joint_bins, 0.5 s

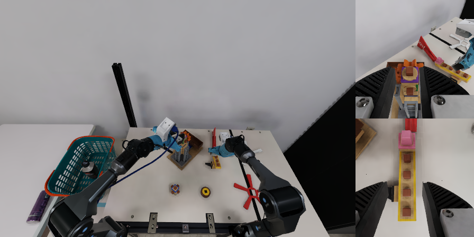R joints 10 90 -67 -4 52 17, 359 -226 102, 33 1 -94, -6 -100 -3, 46. L joints -33 79 -71 -22 26 26, 359 16 293, 66 -60 -45, -68 -73 -1, 29. Camera -87 36 853, 70 -2 -71, 1 -100 3

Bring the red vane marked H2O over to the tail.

118 160 87 128 129 131 104 128 128 128 128 128 128 79
